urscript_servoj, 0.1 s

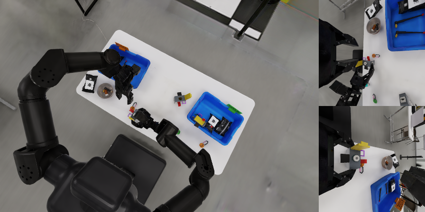R joints 120 -151 -81 -100 -46 24 11, 318 129 45, 1 71 -70, 100 -2 0, 80. L joints -120 33 -144 -86 -167 56 57, 355 205 209, -34 1 -94, 3 -100 -2, 53. Camera 292 -82 1152, 15 9 -98, 52 -85 0
servoj([2.0944, -2.6305, -1.4218, -1.7385, -0.8047, 0.4169, 0.1856]) # right
rq_move(58) # right
servoj([-2.0976, 0.5795, -2.5047, -1.4994, -2.9204, 0.9797, 0.9984]) # left
rq_move(125) # left

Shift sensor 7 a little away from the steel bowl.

servoj([2.0935, -2.6306, -1.4222, -1.7370, -0.8076, 0.4169, 0.1892]) # right
rq_move(157) # right
rq_move(126) # left
